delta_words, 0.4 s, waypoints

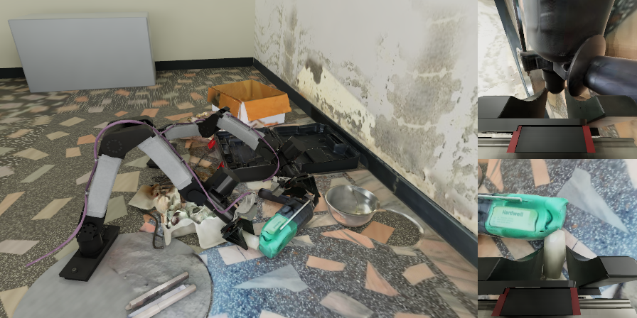R 33 702 753, 75 57 -32, -49 16 -86, 44. L 270 690 961, 46 53 -72, -46 83 32, 38. Camera 729, 0 48 88, 100 0 0

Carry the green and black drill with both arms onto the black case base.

R left 1 up 2 away 1 ccw 5 close 44 L left 27 down 7 away 23 tipaway 1 ccw 4 tipleft 3 close 37
